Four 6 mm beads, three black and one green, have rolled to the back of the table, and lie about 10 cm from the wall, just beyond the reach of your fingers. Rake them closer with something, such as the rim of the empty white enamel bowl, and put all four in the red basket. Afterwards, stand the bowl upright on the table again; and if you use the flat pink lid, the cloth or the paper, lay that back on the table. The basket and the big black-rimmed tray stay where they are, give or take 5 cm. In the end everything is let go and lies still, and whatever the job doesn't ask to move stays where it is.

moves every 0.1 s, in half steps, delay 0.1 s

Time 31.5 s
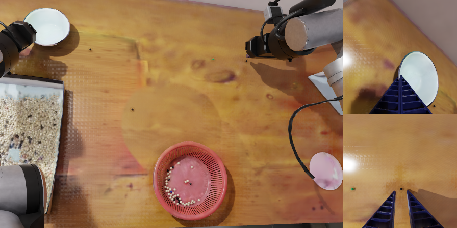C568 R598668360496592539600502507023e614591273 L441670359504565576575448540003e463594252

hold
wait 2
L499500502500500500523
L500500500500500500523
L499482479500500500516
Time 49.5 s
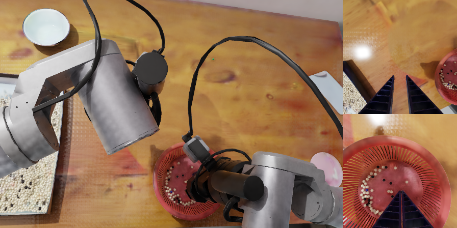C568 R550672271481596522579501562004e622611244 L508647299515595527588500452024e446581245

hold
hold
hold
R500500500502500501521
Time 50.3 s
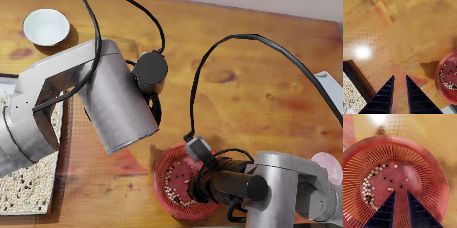C568 R551667271481596522579502562023e623609247 L508647299515595527588500452024e446581245

R511420550504502501500e504470559
R521448593509510502500
R524482618508516503500
R533506636506520502500
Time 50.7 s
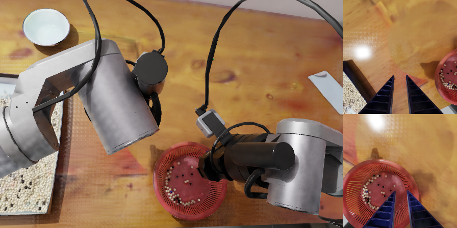C568 R554657287481595526582501557023e624604256 L508647299515595527588500452024e446581245

R531512637506518502500e513470538
R534516637506520502500e506470538
R534516637507520501500
R534520634506520502500
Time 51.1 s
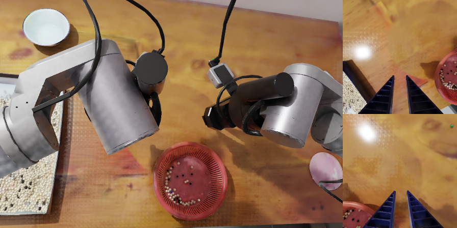C568 R560660315483593532589501546023e625599263 L508647299515595527588500452024e446581245

R530520633506518502500
R532522633506518502500
R531522632506520502500
R529524615504518501500
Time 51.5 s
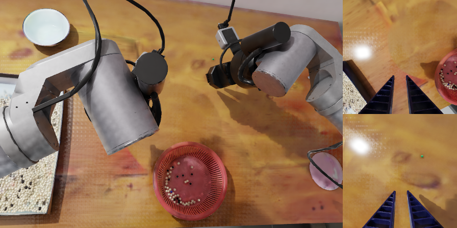C568 R565664339484592537593501537023e619594269 L508647299515595527588500452024e446581245

R524522598504514501500
R521518570502510501500
R517512546502508501500
R509506525
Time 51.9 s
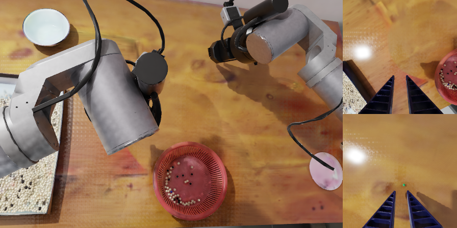C568 R569668358487590541596502528023e609588276 L508647299515595527588500452024e446581245

R502502507
hold
hold
hold
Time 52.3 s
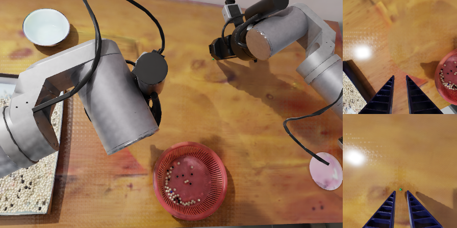C568 R570669359487590541596502527023e606587277 L508647299515595527588500452024e446581245

hold
R500516500
R500534500
R504536498
R504528498
R503514500
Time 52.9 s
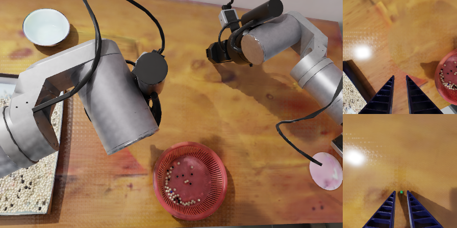C568 R570675359487590541596502527023e604587276 L508647299515595527588500452024e446581245

R501504498
hold
hold
R503500500500500500477
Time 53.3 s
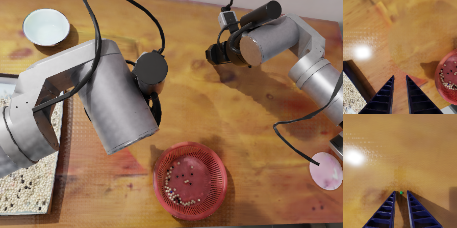C568 R570675359487590541596502527023e603587276 L508647299515595527588500452024e446581245

R503500500500500500477
R503502500498500499490
hold
hold
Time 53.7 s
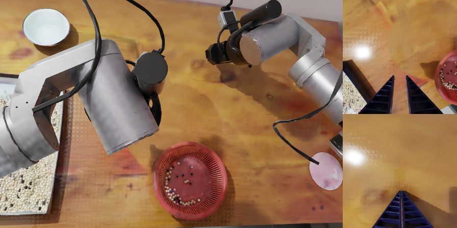C568 R570675359487590541596501527004e603587276 L508647299515595527588500452024e446581245

hold
hold
R499476492
R498452483
R491432467
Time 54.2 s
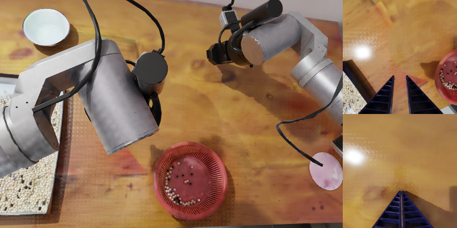C568 R571671357488591540596501526004e607588275 L508647299515595527588500452024e446581245

R481426449500494500497
R475446416498486499497
R471464392498482499497
R470484374497480498497
